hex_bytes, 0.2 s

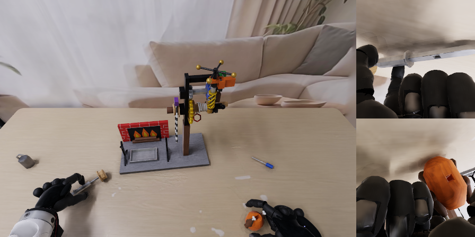R 220 599 158, -86 50 9, -12 -2 -99, 59, tips -34 -114 205, -12 -193 212, -4 -123 119, -5 -129 104, 21 -117 97. L -321 605 262, 59 67 45, -61 1 79, 31, tips -19 138 203, 2 171 194, -4 127 108, 4 136 94, 15 128 80. Camera 622, -1 72 70, 100 1 0

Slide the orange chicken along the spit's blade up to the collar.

7F77F77FD8057F77FFCB78A079C7FE89E8C97C58008008008008008008008008007FE800800800800800FFF88D8797D184F76879C800800800800800800800800800
